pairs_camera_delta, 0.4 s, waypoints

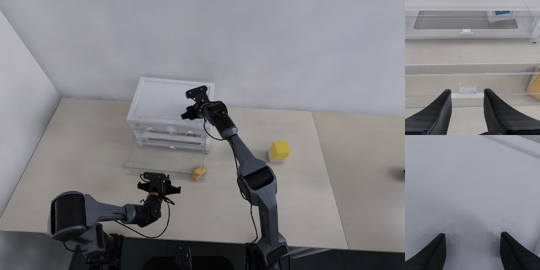R -30 -109 980, -34 -15 93, 89 -36 27, 50. L -160 174 959, 7 -38 92, 99 11 -3, 29. Camera 1016, 3 -53 -84

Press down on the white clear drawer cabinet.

R: position x=-2 y=+11 z=+18 rotation rx=+0.1 ry=+0.2 rz=-0.4 grip=+1 | L: position x=+2 y=-16 z=+10 rotation rx=+0.0 ry=-0.1 rz=+0.0 grip=-11
